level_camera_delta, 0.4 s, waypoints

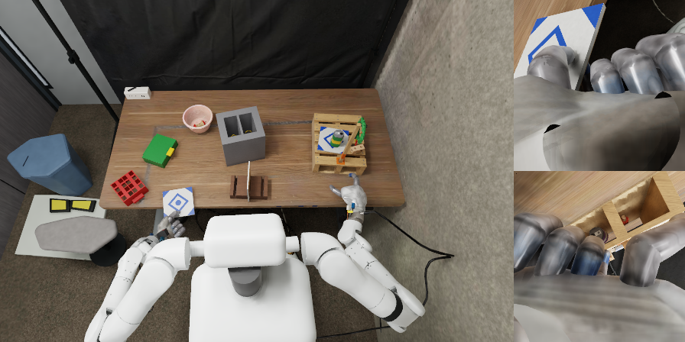R 368 1261 592, -47 53 70, -86 -12 -49, 95, tips -57 -118 216, -67 -232 217, -19 -163 137, 1 -167 131, 22 -172 125. L -375 1341 487, 57 1 82, 5 100 -5, 4, tips -37 154 210, -38 182 214, -11 152 136, 10 155 132, 31 158 127. Camera 1350, -1 89 46, 100 1 0

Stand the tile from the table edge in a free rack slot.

R500499500501500502500t500500500i500500500r500500500 L500478498501500500496i500500500
